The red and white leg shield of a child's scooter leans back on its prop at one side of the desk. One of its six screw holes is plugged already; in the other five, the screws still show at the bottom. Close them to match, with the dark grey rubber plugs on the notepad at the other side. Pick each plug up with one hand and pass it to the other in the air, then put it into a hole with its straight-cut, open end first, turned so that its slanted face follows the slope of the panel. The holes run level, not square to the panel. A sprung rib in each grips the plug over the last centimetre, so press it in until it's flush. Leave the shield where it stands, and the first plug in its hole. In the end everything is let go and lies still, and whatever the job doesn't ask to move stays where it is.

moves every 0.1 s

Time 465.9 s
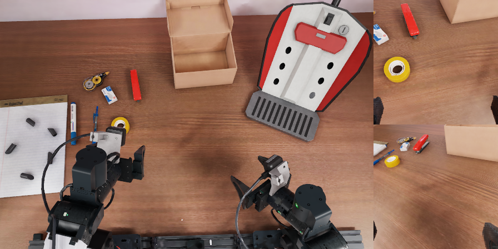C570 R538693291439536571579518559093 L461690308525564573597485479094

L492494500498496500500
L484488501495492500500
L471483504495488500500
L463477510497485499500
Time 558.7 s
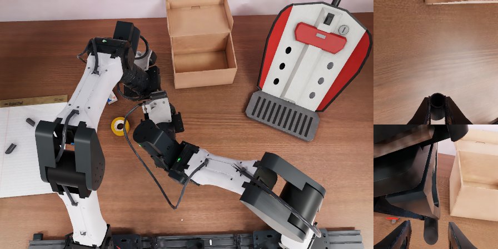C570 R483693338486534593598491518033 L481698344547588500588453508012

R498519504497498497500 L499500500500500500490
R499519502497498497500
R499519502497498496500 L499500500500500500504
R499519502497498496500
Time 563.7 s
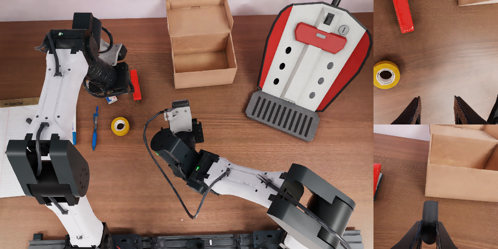C570 R499695332494539592599490511013 L459686341537593504593463501029

R534506502498509503490 L452506487502509512500
R533507502498508503490 L453507486500509512500
R533507502498508503490 L453508486500509512500
R533507503497508503490 L453509486499509512500
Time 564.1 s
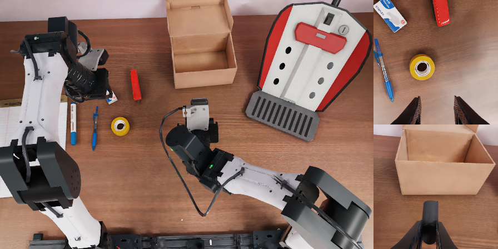C570 R510696333502541591600491502013 L444687338528596504596472495029

R531508503497507503490 L453508485499509512500
R530509503497507503490 L453509484498510512500
R529510503497506503490 L453509484497510511500
R528511503497506503490 L454509484496510511500
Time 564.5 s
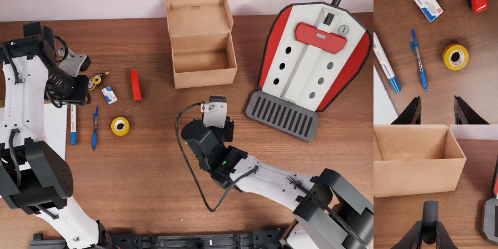C570 R522697335510542590599492493013 L429688335518598502598482488029

R528511503496505503490 L454511484495510510500
R528511504496505504490 L454513484494511510500
R527511504497505504490 L455514485493511510500
R526512504496505504490 L454517486492511509500
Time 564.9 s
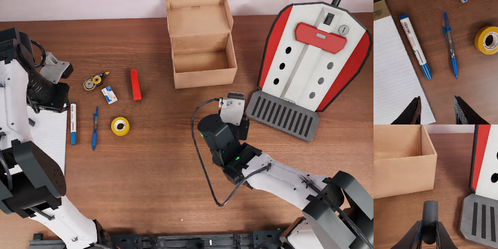C570 R533698337517545588599493484013 L415689331509600499598491481029

R526513505496505504490 L454519487491510508500
R525511506497505504490 L453519488491510508500
R525512506497505504490 L453517490491510508500
R525512507497504504490 L452516491491511507500
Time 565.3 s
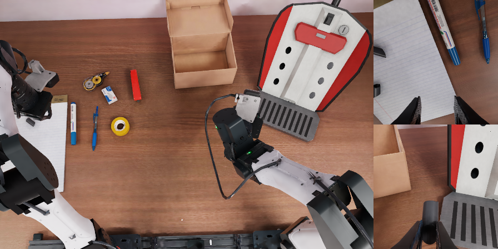C570 R543701339524547585597495476013 L402693328503600492597495474029

R525511507497504504490 L453517490490511507500
R524512508497504503490 L453519489490511506500
R523513509497503503490 L453520488489511506500
R523514510497503503490 L454520489489510505500
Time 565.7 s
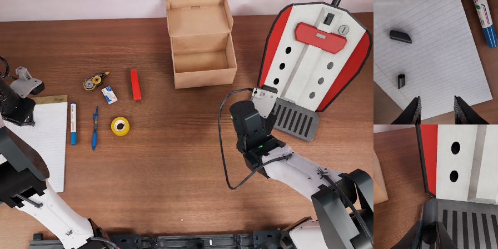C570 R554701343529548582594498467013 L388697325497599485594498466029

R522519510495503502490 L455522488488510504500
R521523511494503501490 L456525488488510503500
R520523513494503501490 L457526487488510503500
R510516511496501501490 L470520490490508502500
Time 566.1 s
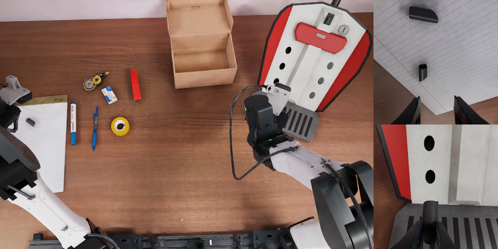C570 R563707345536552578592497460013 L375703322493597477591497460029

R505512515 L476521491493506502500
R502510518500497502490 L480522494495504501500
R504512519499497501490 L482526494496503501500
R502512515498497501490 L484527493495502500500
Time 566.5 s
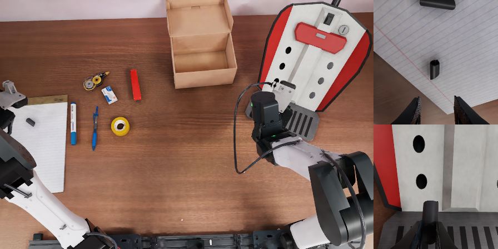C570 R567709348536552577591498459013 L370706321490596476590498456029

R499511516498496501490 L490526492495501499500
R498509516499496501490 L495526491495501498500
R497509516499496501490 L498526492495501498500
R497510515499497501490 L499526491494500498500
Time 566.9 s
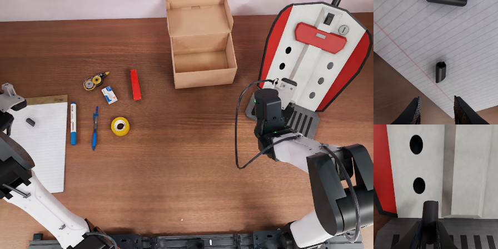C570 R568711351536553577591498459013 L368708320489597476590499456029

R496508513499497501490 L499523492495500498500
R496508512499497501490 L499523492495500498500
R497508513 L499524491495500498500
R497509514 L499525491495500498500
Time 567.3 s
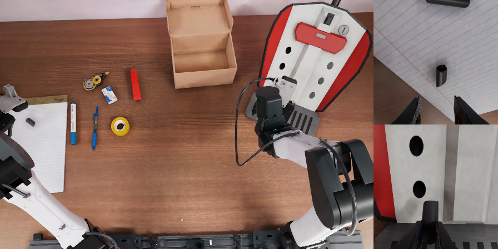C570 R569712353535553577591498460013 L368710320489597476589499455029

R496508512 L500523491494500498500
R495507509 L500520492494500498500
R495505508 L500519492495500498500
R495505508 L499518493495500499500
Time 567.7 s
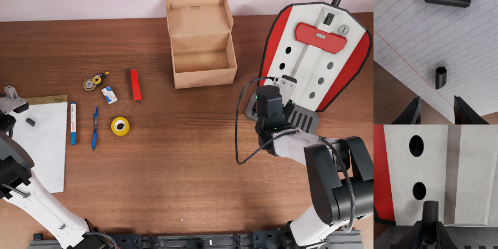C570 R569712353535553577592498460013 L368712320489596476589499455029

R495505508 L500517493495500499500
R495505508 L500517493495500499500
R496505505 L500515493495500498500
R498503503 L499509495497500499500
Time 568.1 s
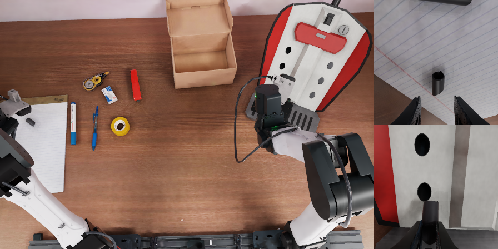C570 R568713355533554577592498461013 L368716319491596472589496455029

R499501502 L499503498
hold
hold
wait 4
R500501502 L500504500
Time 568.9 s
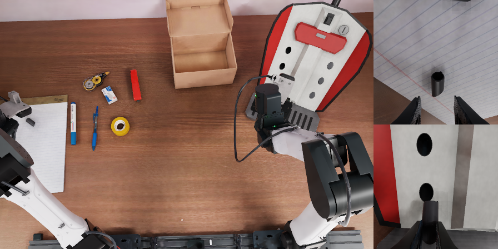C570 R568714355533554578592498462013 L368716318491595471589495456029

R500503505 L500509499
R500504506 L500513497
R500504506500500501490 L500514496
R500504506 L500513496
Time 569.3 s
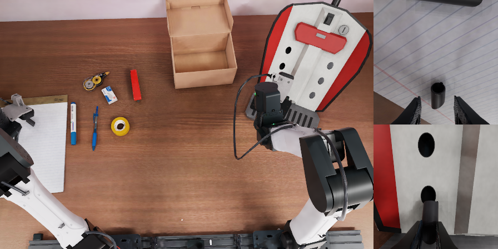C570 R568715357533554578592499462013 L368721318490595472589496455029

R500503507 L499511497
R500505505 L499509497
R500506504 L499509498
R500506501 L500507498
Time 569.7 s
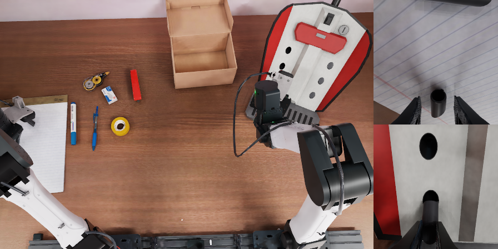C570 R568716359533553578592500462013 L367723317490596472589496455029

R500505501 L500505498
R500505500 L500504498
R501505501 L500504498
R501505502 L500504499
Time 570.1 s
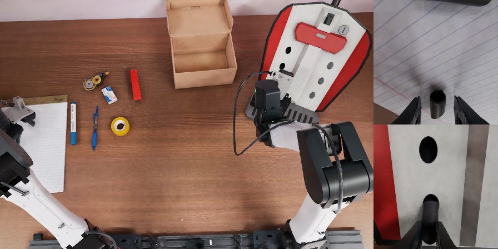C570 R568716360533553578592500461013 L368723317490596472589496455029

R502504503 L500504499
R502504504 L500503499
R502504505 L500502499
R501504503
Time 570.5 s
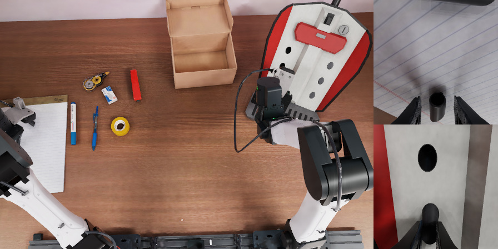C570 R569716362533553578592500461013 L368724317491595472589496455029

R501503503
R502503505
R503502506
R503502506
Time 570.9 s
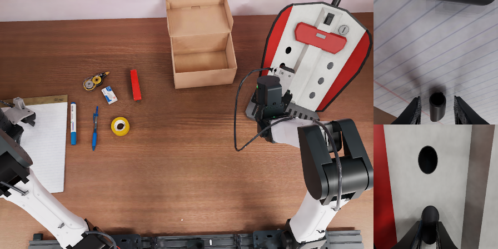C570 R570716363533553578592499461013 L367724317491595472589496455029

R503502506
R503502505
R503502505
R502502504
R502502504
R502502504
R502502504
R502502504
R502502504
R502502504
R502502504
R502502504
R502502504
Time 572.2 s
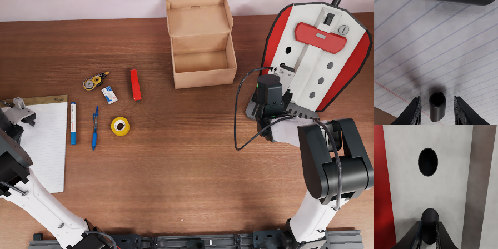C570 R570716363533553578592498461013 L367724317491595472589496455029

R501500501 L500500500500501500479
R500497499 L500500500500501500479
R500498499499500502524 L500500500500501500492
R500498499499500502524
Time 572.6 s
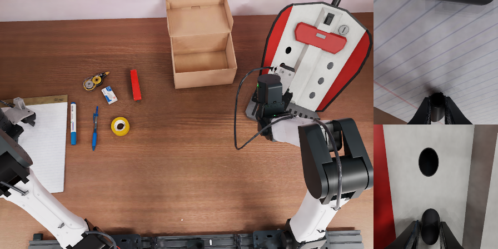C570 R570716363533554577592499462027 L367724317491595472589495455012

R499497499500500501516
R499496500
R499496499 L500500500500500500504
R499496499
R498489498 L500495500
R497482497 L501490500
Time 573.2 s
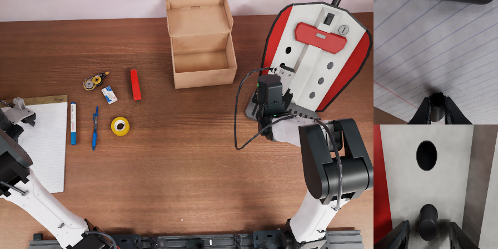C570 R570717362533556576592497462035 L367724317490595471589495455012

R495480495 L500483500
R495481495504501502500 L499477501
R494489492503501501500 L497473504
R494496490 L493470508504500503500
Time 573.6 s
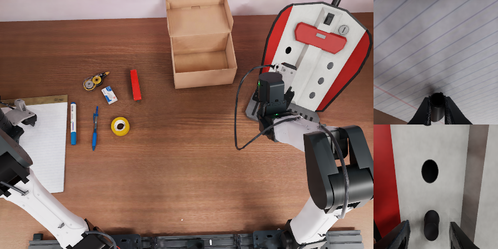C570 R569711362532554578593500462035 L369722315493595468589491455012

R496500488 L493470510505500504500
R498504486 L493474509505500504500
R499505486 L493476509505500504500
R499506486 L493477509505500504500
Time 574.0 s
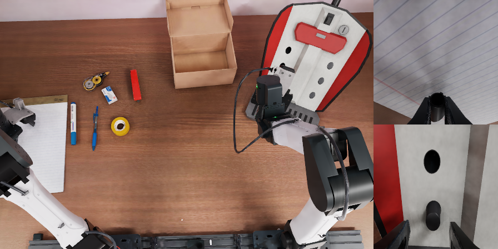C570 R568713360532555577593499463035 L369721315493595468589491455012

R499505487 L493477509505500504500
R500504488 L494477508505500504500
R500502490 L494477509505500504500
R500501492 L494480507505500504500
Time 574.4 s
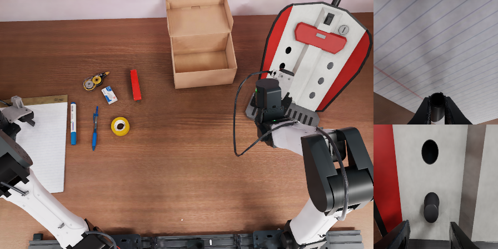C570 R568714359532555577593499462035 L368719316492595470589493455012

R500500493 L496485506504500503500
R500500493 L498491503
R500500493 L500498501
R500499494 L501501499
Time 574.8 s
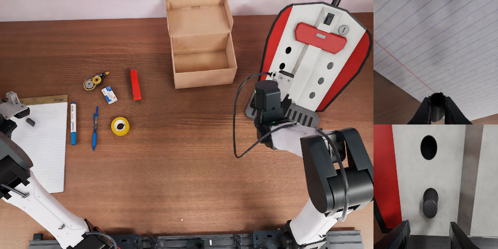C570 R568714357532555577592499462035 L367715317489596473589497454012

R501498497 L501502499
L501502499
L501502499
L501502499
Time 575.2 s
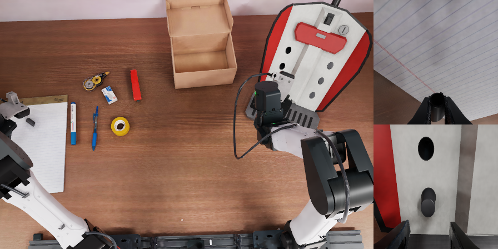C570 R568714357533554577592499461035 L367715317489596473589497454012

hold
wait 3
R500505502500500500471
R501510503500500500471
R503514504499500500488
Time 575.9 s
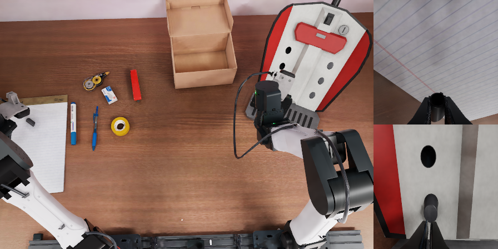C570 R568712358533551579592502461003 L367715317489596473589497454012

R504520502496500500500
R506521503495500499500
R505516507496499499500
R506512510497499500500
